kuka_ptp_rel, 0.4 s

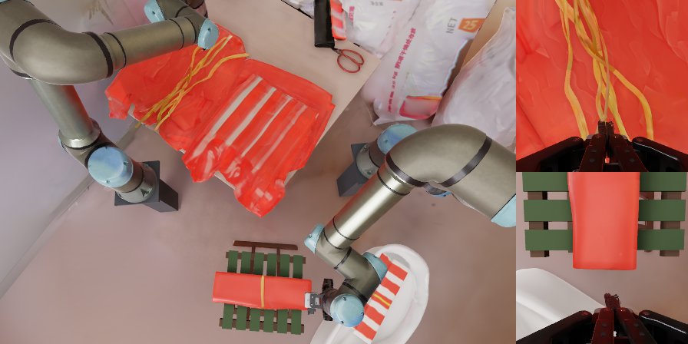R joints 225 -66 119 -145 -90 235, -455 -190 392, 0 0 -100, 99 -16 0, 1. L joints 46 -74 104 -121 -91 15, 490 158 534, 0 0 -100, 85 52 0, 3. Camera -316 18 1514, 28 -2 -96, -9 -100 -1

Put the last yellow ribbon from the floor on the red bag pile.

R: GRIP(1.9)
L: PTP_REL {A1 0.14, A2 8.77, A3 -5.10, A4 -3.69, A5 0.00, A6 0.07}
L: GRIP(0.0)
